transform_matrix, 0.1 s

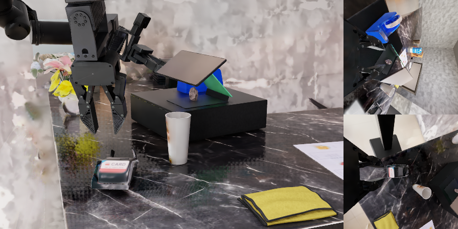R 264 -172 167, 11 29 -95, 95 -32 1, 39. L 513 359 182, 65 -64 -40, -65 -75 15, 55. Camera 225 -1017 416, 20 94 -26, 98 -21 -1
right matrix: 0.298 0.949 0.105 0.264 0.904 -0.316 0.290 -0.172 0.308 0.009 -0.951 0.167; gripper: 0.039
left matrix: 0.398 -0.646 0.651 0.513 -0.165 -0.749 -0.642 0.359 0.902 0.148 -0.405 0.182; gripper: 0.055

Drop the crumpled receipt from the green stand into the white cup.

right matrix: 0.297 0.949 0.104 0.265 0.904 -0.314 0.290 -0.172 0.308 0.008 -0.951 0.167; gripper: 0.040
left matrix: 0.376 -0.683 0.626 0.515 -0.172 -0.715 -0.677 0.354 0.910 0.147 -0.387 0.174; gripper: 0.054
